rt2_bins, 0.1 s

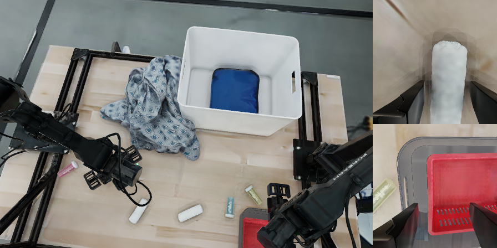R -211 -278 114, -15 0 -99, -99 -1 15, 45. L -95 210 14, 2 2 -100, -64 76 1, 39. Camera -230 -25 873, 36 3 -93, 11 -99 2

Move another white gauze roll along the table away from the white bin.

0 128 128 128 128 128 128 108 128 128 128 128 128 128 141
